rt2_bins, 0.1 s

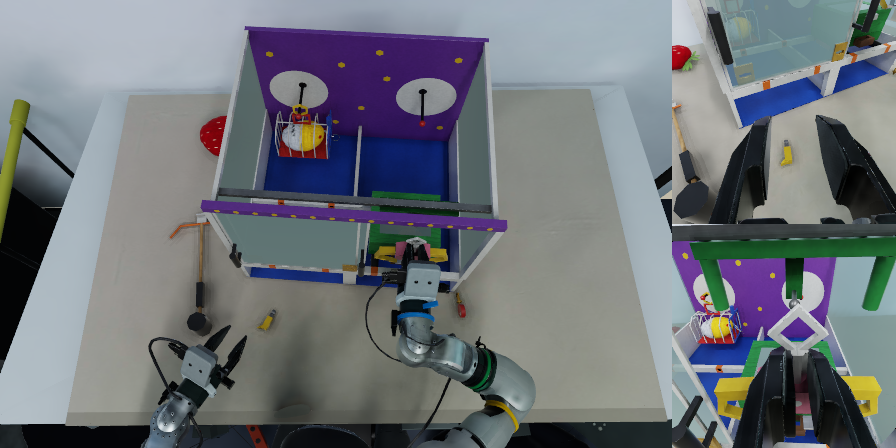R 361 -140 262, 99 -9 -11, -8 -100 1, 13. L 232 181 170, 83 -49 -27, -51 -86 -1, 31. Camera 75 -10 1044, 39 1 -92, -2 -100 -1

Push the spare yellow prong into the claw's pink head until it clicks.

0 128 128 128 127 127 128 255 128 127 128 127 129 127 156
